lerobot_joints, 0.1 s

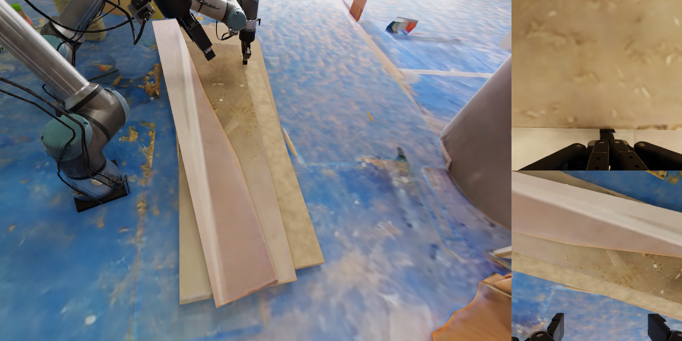R joints 46 -127 112 -95 -70 -41, 374 -280 416, 47 2 -88, -1 100 2, 88. L joints 77 -44 66 -112 -90 5, 781 183 54, 1 0 -100, 32 95 0, 0. Camera 127 -884 755, 39 49 -78, 86 -50 11
{"right_j1.pos": 45.9, "right_j2.pos": -127.0, "right_j3.pos": 111.5, "right_j4.pos": -94.9, "right_j5.pos": -69.9, "right_j6.pos": -40.5, "right_grip.pos": 100, "left_j1.pos": 76.6, "left_j2.pos": -43.7, "left_j3.pos": 65.7, "left_j4.pos": -112.3, "left_j5.pos": -89.8, "left_j6.pos": 5.3, "left_grip.pos": 0}

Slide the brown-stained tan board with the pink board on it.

{"right_j1.pos": 45.9, "right_j2.pos": -127.0, "right_j3.pos": 111.5, "right_j4.pos": -94.9, "right_j5.pos": -69.9, "right_j6.pos": -40.5, "right_grip.pos": 100, "left_j1.pos": 76.8, "left_j2.pos": -45.8, "left_j3.pos": 69.3, "left_j4.pos": -113.6, "left_j5.pos": -89.9, "left_j6.pos": 5.5, "left_grip.pos": 0}
